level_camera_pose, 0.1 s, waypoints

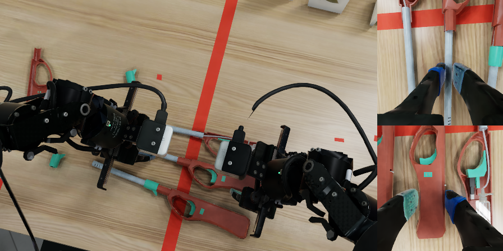R 77 887 177, -48 86 14, 29 0 96, 29. L -59 889 225, 52 85 -9, -29 8 -95, 8. Camera 902, 0 96 29, 100 0 0
R519722294452586514529500596029 L485722306552585491471508405008

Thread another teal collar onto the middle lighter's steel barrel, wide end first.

R519722294452586514529500596018 L485722306552585491471507405025
